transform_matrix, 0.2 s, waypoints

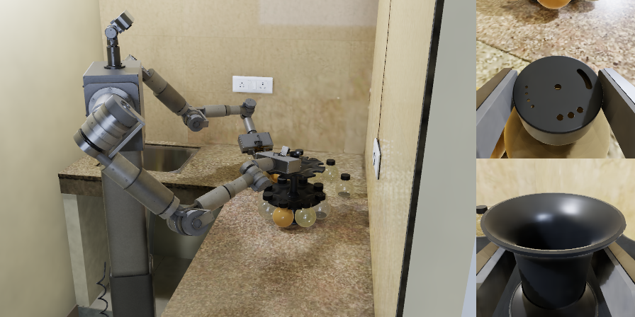R 652 60 250, 73 66 -16, 67 -74 0, 38. L 589 416 111, 13 -85 -51, -99 -14 0, 41. Camera 178 -1766 933, 13 93 -34, 99 -14 0
right matrix: 0.117 0.671 0.732 0.652 0.105 -0.741 0.663 0.060 0.988 0.000 -0.158 0.250; gripper: 0.038
left matrix: 0.071 -0.990 0.126 0.589 -0.502 -0.144 -0.853 0.416 0.862 -0.003 -0.507 0.111; gripper: 0.041

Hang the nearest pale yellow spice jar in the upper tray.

right matrix: 0.117 0.671 0.732 0.651 0.104 -0.741 0.663 0.060 0.988 -0.001 -0.156 0.250; gripper: 0.034
left matrix: 0.071 -0.990 0.123 0.589 -0.500 -0.142 -0.854 0.417 0.863 -0.001 -0.505 0.123; gripper: 0.037
